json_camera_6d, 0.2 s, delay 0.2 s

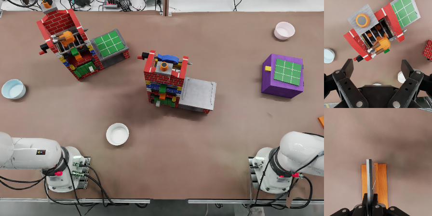R 955 66 908, 4 52 85, -95 28 -13, 9. L -466 -398 740, 4 32 95, 100 5 -6, 88. Camera 1063, 0 -32 -95
{"right": {"position": [0.955, 0.066, 0.908], "rotation": [0.308, 0.804, -0.509, -0.951, 0.281, -0.132], "gripper": 0.009}, "left": {"position": [-0.466, -0.398, 0.740], "rotation": [0.061, -0.945, 0.321, 0.997, 0.045, -0.057], "gripper": 0.088}}

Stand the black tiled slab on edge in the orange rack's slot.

{"right": {"position": [0.956, 0.059, 0.909], "rotation": [0.295, 0.833, -0.469, -0.955, 0.273, -0.116], "gripper": 0.000}, "left": {"position": [-0.466, -0.398, 0.740], "rotation": [0.061, -0.945, 0.321, 0.997, 0.045, -0.057], "gripper": 0.088}}
